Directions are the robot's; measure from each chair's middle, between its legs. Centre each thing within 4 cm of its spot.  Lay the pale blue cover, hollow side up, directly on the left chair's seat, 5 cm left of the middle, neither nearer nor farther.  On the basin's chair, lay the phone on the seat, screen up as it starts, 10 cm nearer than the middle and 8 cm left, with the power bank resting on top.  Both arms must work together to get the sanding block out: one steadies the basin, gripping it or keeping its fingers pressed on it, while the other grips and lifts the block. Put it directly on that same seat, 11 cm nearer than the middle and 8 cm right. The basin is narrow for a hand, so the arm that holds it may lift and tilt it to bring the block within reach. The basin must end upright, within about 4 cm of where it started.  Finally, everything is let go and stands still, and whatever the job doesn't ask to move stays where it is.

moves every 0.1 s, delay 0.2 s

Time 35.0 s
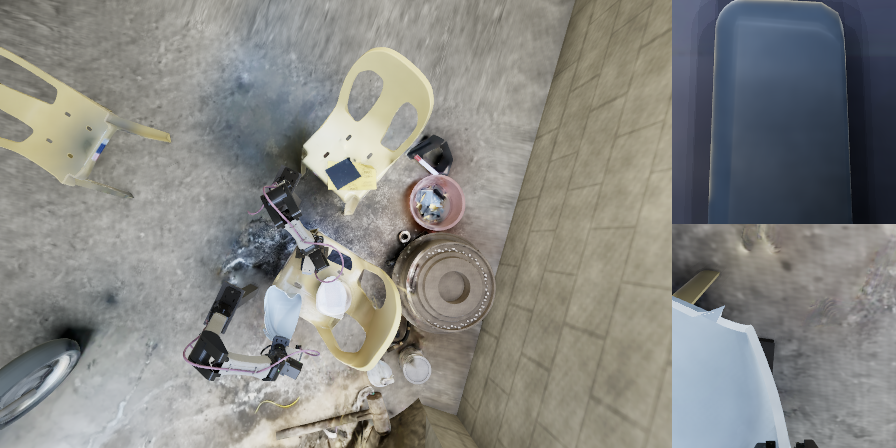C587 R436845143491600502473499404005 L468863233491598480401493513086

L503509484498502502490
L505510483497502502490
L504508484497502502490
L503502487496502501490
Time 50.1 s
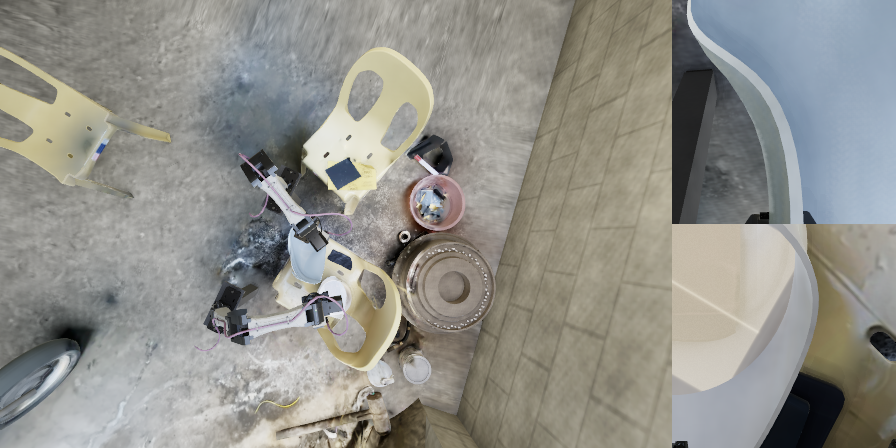C587 R477828192494600496403493478054 L467835261489599493457489411006

R500503499 L505507551504501504495
L504507550504501504495
L502507549503502505495
L501507548503503505495
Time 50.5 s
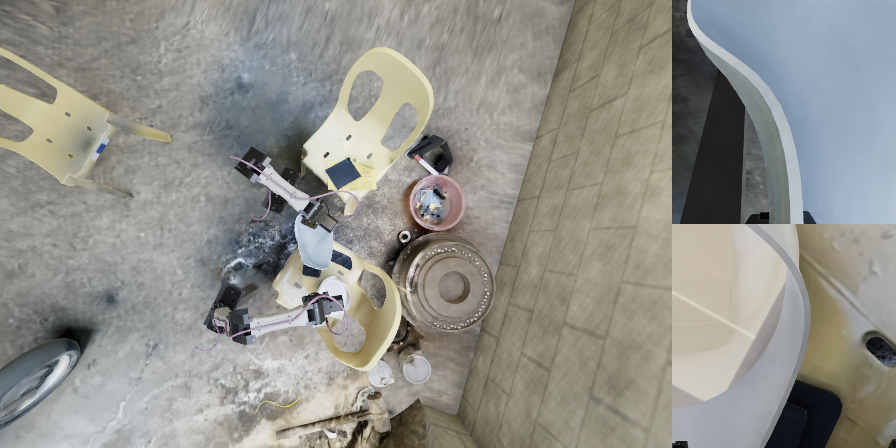C587 R477829192492600495402491480054 L474835276491599494461491408006

L500507548503502505495
L499508547502501505495
L498508546502499505495
L498508544502498505495
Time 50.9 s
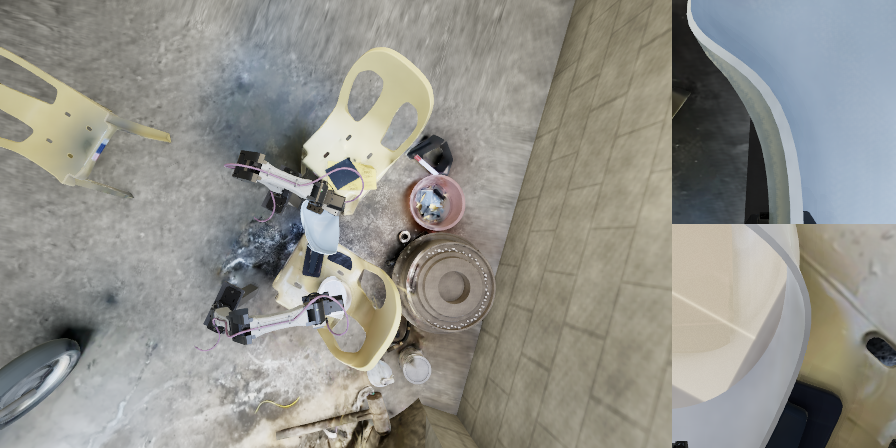C587 R477829192492600495402491480054 L480835291493600496465494407006

L498509542501497505495
L499509541501496505495
L502509541500495504495
L505507541500495503495
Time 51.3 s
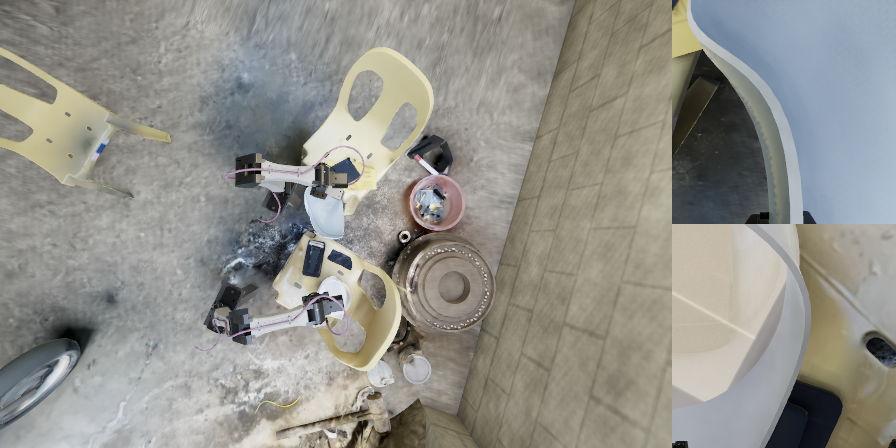C587 R477829192492600495402491480054 L482836306494600498473496404006

L508505541500495502495
L509505541500495501495
L508506540499494501495
L507507540499493501495
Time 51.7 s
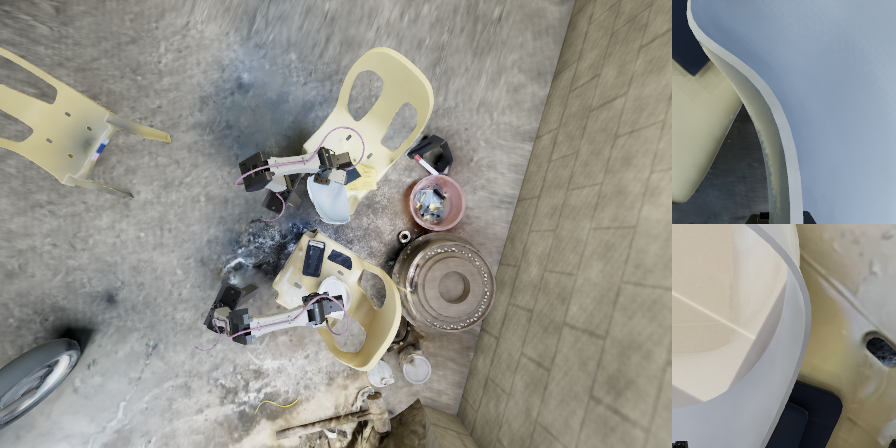C587 R477829192492600495402492480054 L485837320493600499482498402006

L507508540499493501495
L507508539499493501495
L507508539499493501495
L507508539498492501495
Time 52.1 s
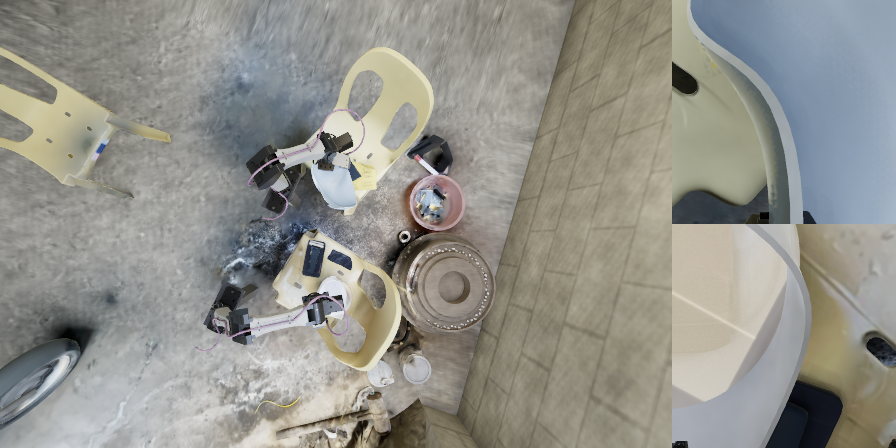C587 R477829192492600495402492480054 L489838335495600500492500400006

L507508540498491501495
L506509539498491501495
L506509539498491500495
L506509538498491500495
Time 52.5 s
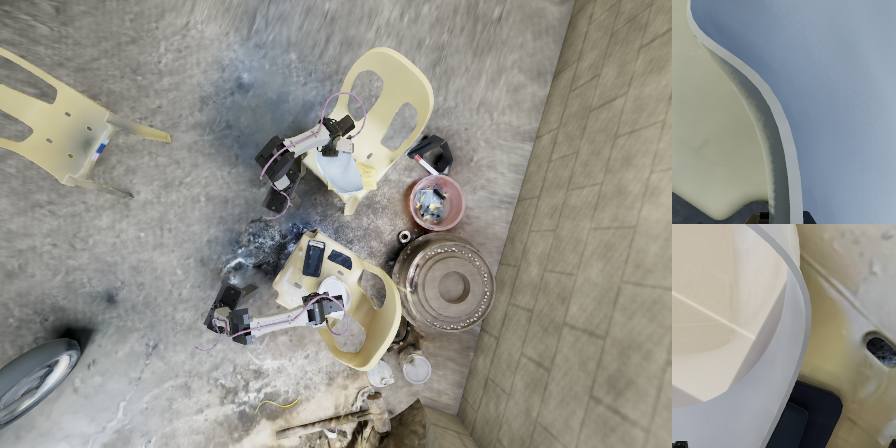C587 R477829192492600495402492480054 L493838349496600502502502400006

L506510538497491500495
L506511538497490500495
L506515537497490501495
L505518536497489500495
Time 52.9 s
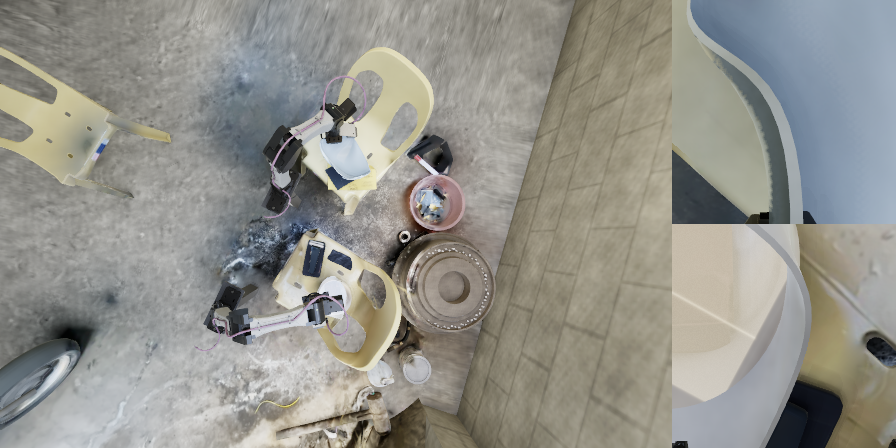C587 R477829192492600495402492480054 L496838364498600504511504401006

L505526532496489500495
L504531530496489500495
L504539525496490500495
L504543520496491500495
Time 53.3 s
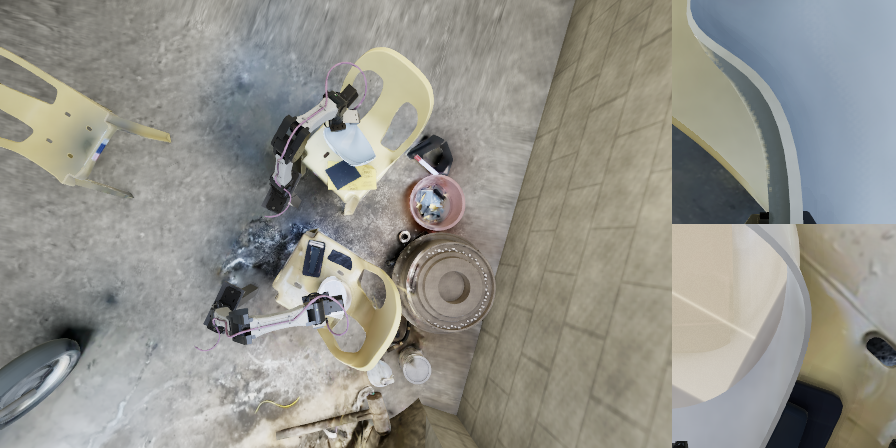C587 R477829192492600495402492480054 L499842378499600505520505402006

L502535511497493500495
L502532509497493499495
L502528508497494499495
L501528509497493499495
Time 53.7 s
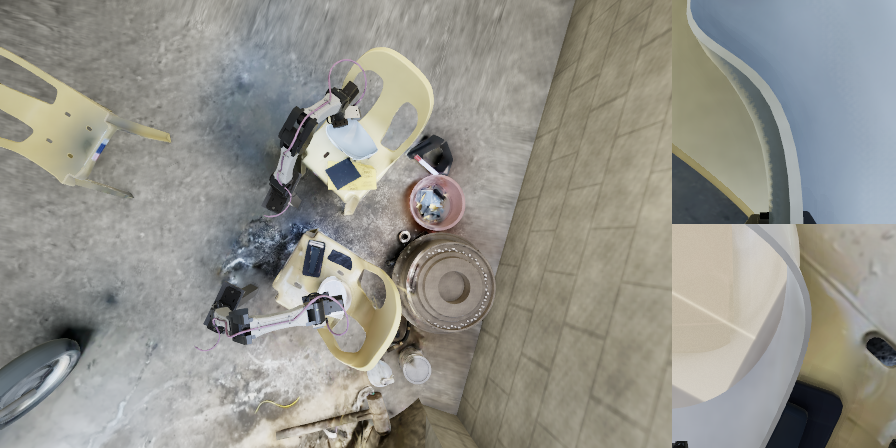C587 R477829192492600495402492480054 L501852384499600504525505403006

L499529506496494500495
L498523503496494500495
L498521500496495500495
L498519499497496500495
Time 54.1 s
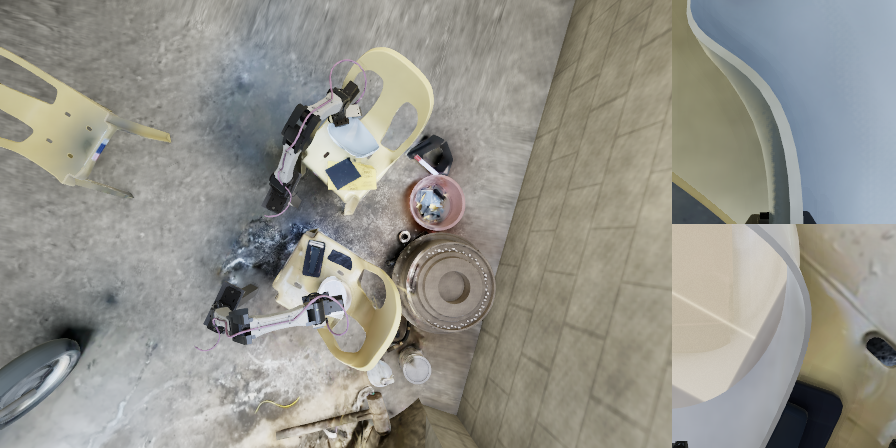C587 R477829192492600495402492480054 L502857388499600505528505404006

L497521498496496500495
L496520497496496500495
L494522495495497501495
L493522494495497501495
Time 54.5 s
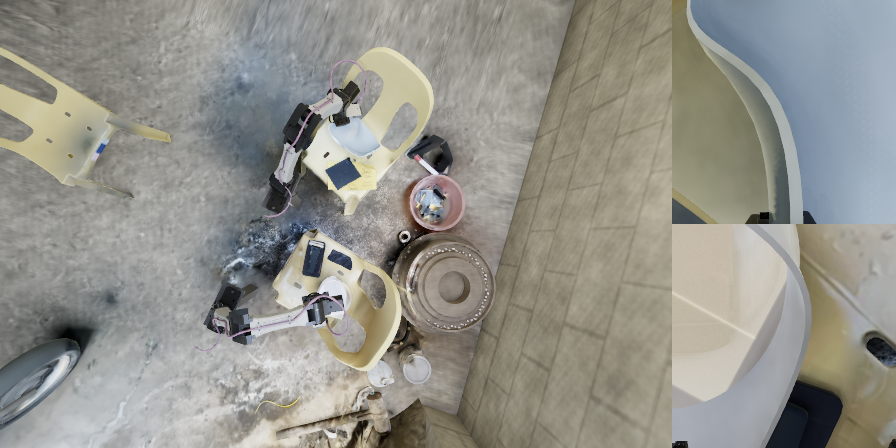C587 R477829192492600495402492480054 L503859389500600507529506405006

L493523493494497501495
L492522492494497502495
L491520491494497502495
L491518491494497502495
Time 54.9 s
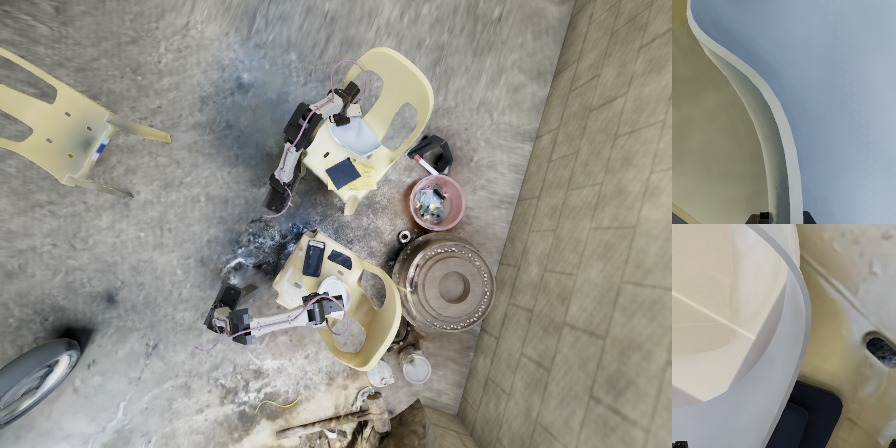C587 R477829192492600495402492480054 L504860390501600507530507405006

L492516491494497501495
L491517491494497502495
L491517491494497502495
L492515491494497502495
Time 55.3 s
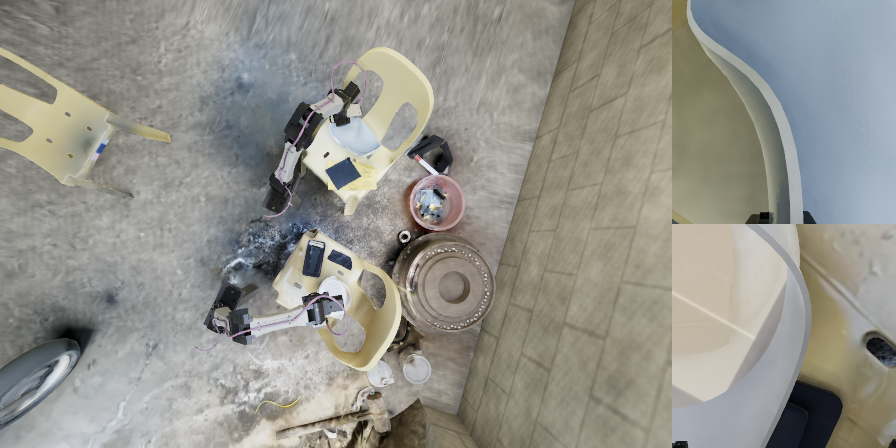C587 R477829192492600495402492480054 L504861390501600507530507405006

L494511491495498501495
L496508492497499501495
L497507492497500501495
L497507493498500502495
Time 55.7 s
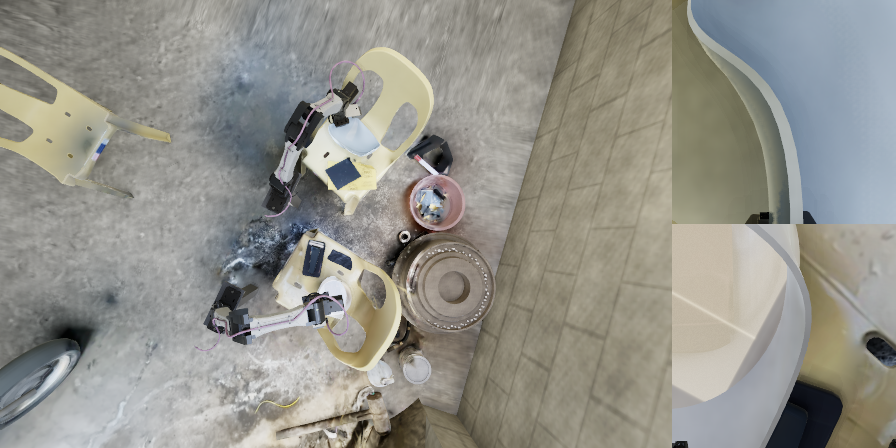C587 R477829192492600495402492480054 L503863390501600505532504405006

L496506494498501503495
L496506494498501503495
L497506494498501503495
L497506494498501503540
L496506494498501503540
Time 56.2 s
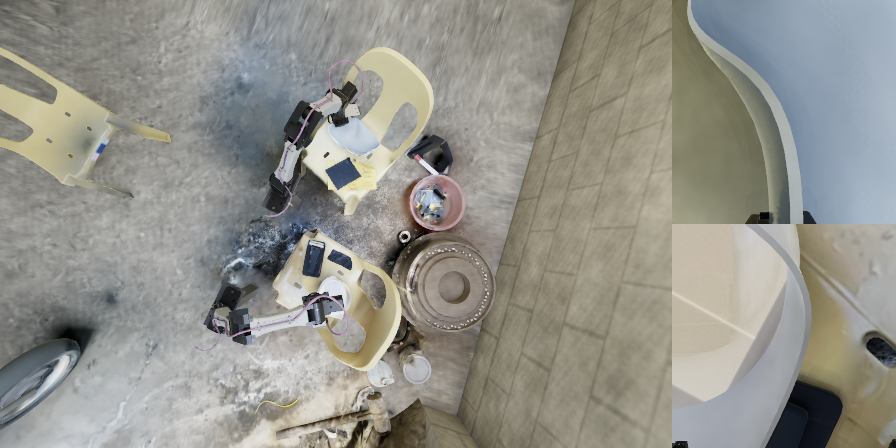C587 R477829192492600495402491480054 L502864390502600504534503406006

L497503495499501502540
L501494502502500500516
L504490508504500498509
L504490508504500498500
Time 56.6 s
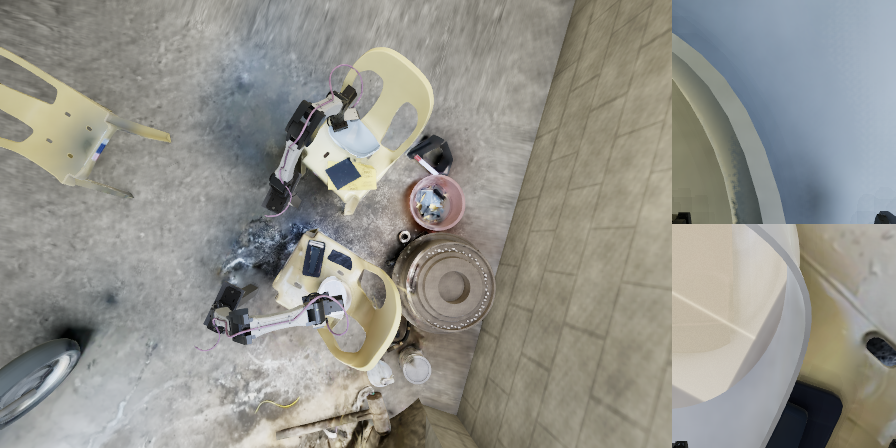C587 R477829192492600495402491480054 L500868386498600499533500406054

L504490508504500498500
L505490507503500498500
L505490507503500498500
R500504496 L505476506503500498500
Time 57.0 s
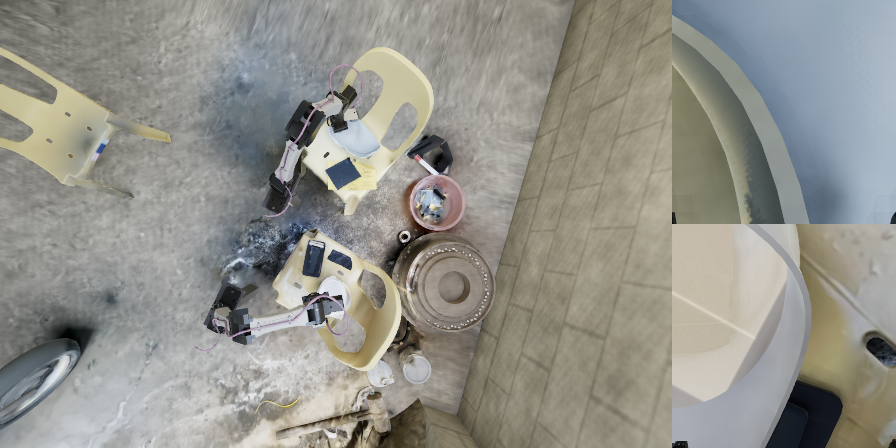C587 R477829192492600495402491480054 L500868386497600499533500406059

R500508492 L504462505503500498500
R499511490 L502453502
R499514488 L498453492500502499500
R500515487 L493458482498503500500
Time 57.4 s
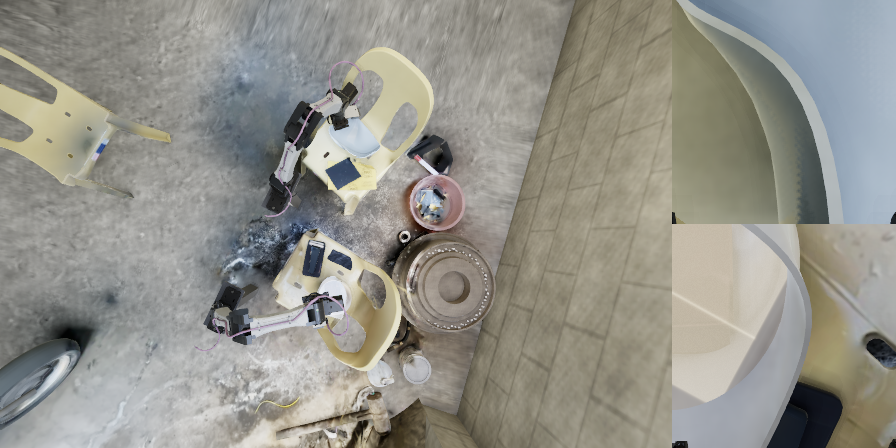C587 R477830191492600495403491480054 L502861388500600503533503406059

R502513489 L491467476496504501500
R502515492 L489478467495507500500
R502517494 L486488459494510499500
R502519495 L485494452493512498500
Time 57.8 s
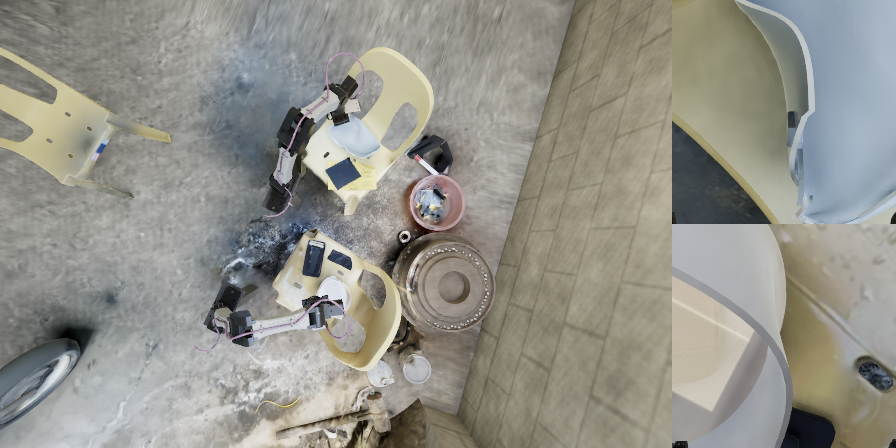C587 R476834188491599495403490480054 L502845387503600507532506405059

R503520495 L488493453494513496500
R503521496 L491492455496514495500
R503523497 L493492456496514494500
R502523497 L494493457497514494500
